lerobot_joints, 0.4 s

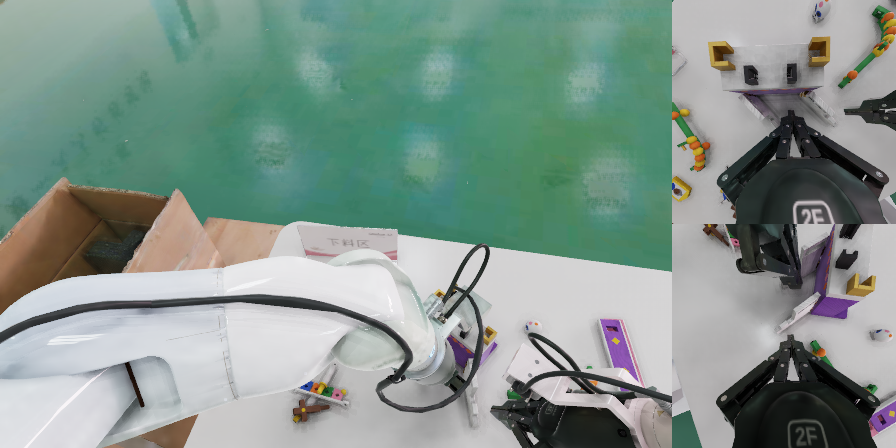R joints 70 -60 -58 65 -101 -61 40, 437 -74 46, 16 48 -86, 93 -37 -3, 0. L joints -85 80 84 -69 126 65 -121, 482 19 47, 29 -18 -94, -52 -86 0, 0. Camera 226 41 719, 59 27 -76, 29 -95 -12
{"right_j1.pos": 69.6, "right_j2.pos": -59.9, "right_j3.pos": -57.6, "right_j4.pos": 65.4, "right_j5.pos": -100.7, "right_j6.pos": -61.0, "right_j7.pos": 39.7, "right_grip.pos": 0, "left_j1.pos": -84.7, "left_j2.pos": 80.0, "left_j3.pos": 84.4, "left_j4.pos": -69.3, "left_j5.pos": 125.7, "left_j6.pos": 64.8, "left_j7.pos": -121.1, "left_grip.pos": 0}

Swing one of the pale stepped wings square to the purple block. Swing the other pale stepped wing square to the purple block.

{"right_j1.pos": 67.6, "right_j2.pos": -62.0, "right_j3.pos": -57.7, "right_j4.pos": 61.4, "right_j5.pos": -100.7, "right_j6.pos": -58.4, "right_j7.pos": 36.8, "right_grip.pos": 0, "left_j1.pos": -82.0, "left_j2.pos": 80.2, "left_j3.pos": 85.0, "left_j4.pos": -66.4, "left_j5.pos": 126.9, "left_j6.pos": 61.2, "left_j7.pos": -119.3, "left_grip.pos": 0}
